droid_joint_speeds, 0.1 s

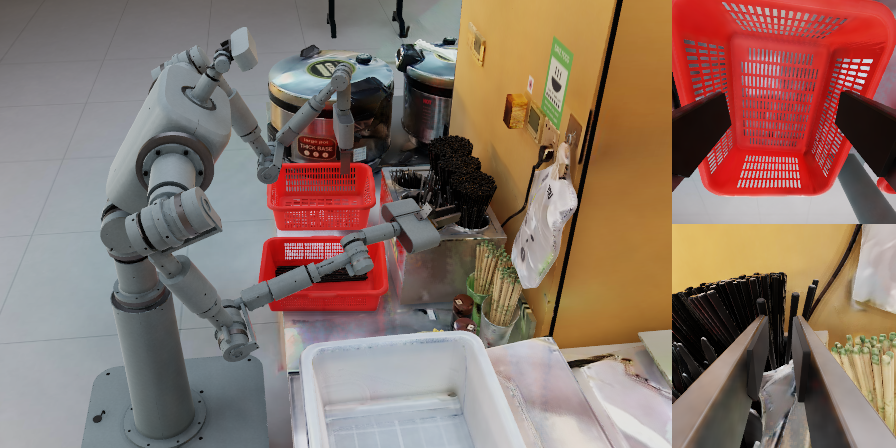R joints 147 -103 -97 -83 20 23 -14, 679 -52 288, 94 35 -6, 32 -91 -25, 18. L joints -151 -89 101 -114 -10 140 -17, 456 412 197, 0 -1 -100, 0 -100 1, 88. Camera 168 -1551 1320, 11 82 -56, 99 -13 0

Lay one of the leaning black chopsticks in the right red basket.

[0.01, -0.04, -0.02, 0.04, -0.10, -0.03, 0.05, 0.80, 0.00, 0.00, 0.00, 0.00, 0.00, 0.00, 0.00, 0.00]
